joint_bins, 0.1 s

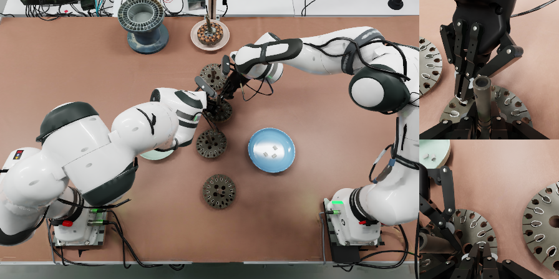R joints 19 43 21 -101 39 144 -81, 473 -28 43, -23 54 -81, 95 -4 -30, 8. L joints 89 -43 -143 -114 -131 154 105, 428 -15 55, 31 -63 -71, -80 -58 16, 18. Camera -93 25 1043, 34 0 -94, 0 -100 0

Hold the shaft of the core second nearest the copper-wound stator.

128 128 128 128 128 128 128 1 128 128 128 128 128 128 128 0
